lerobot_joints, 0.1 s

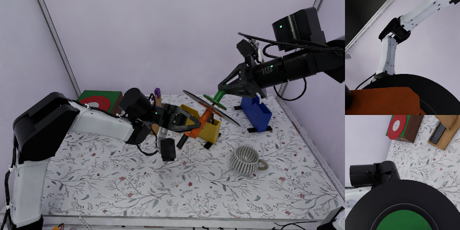R joints 36 79 95 -51 -27 39, 266 -123 375, 31 79 -53, 32 -61 -73, 20. L joints -47 118 74 75 71 103, 209 -55 296, -50 -85 17, 51 -45 -74, 20. Camera -166 -6 654, 76 3 -65, 3 -100 -2
{"right_j1.pos": 35.8, "right_j2.pos": 78.7, "right_j3.pos": 94.6, "right_j4.pos": -51.4, "right_j5.pos": -26.8, "right_j6.pos": 38.8, "right_grip.pos": 21, "left_j1.pos": -47.4, "left_j2.pos": 118.1, "left_j3.pos": 73.6, "left_j4.pos": 75.1, "left_j5.pos": 71.0, "left_j6.pos": 103.5, "left_grip.pos": 21}

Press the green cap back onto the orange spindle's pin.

{"right_j1.pos": 35.8, "right_j2.pos": 78.6, "right_j3.pos": 94.5, "right_j4.pos": -51.3, "right_j5.pos": -26.8, "right_j6.pos": 38.8, "right_grip.pos": 0, "left_j1.pos": -47.4, "left_j2.pos": 118.1, "left_j3.pos": 73.6, "left_j4.pos": 75.1, "left_j5.pos": 71.0, "left_j6.pos": 103.5, "left_grip.pos": 0}
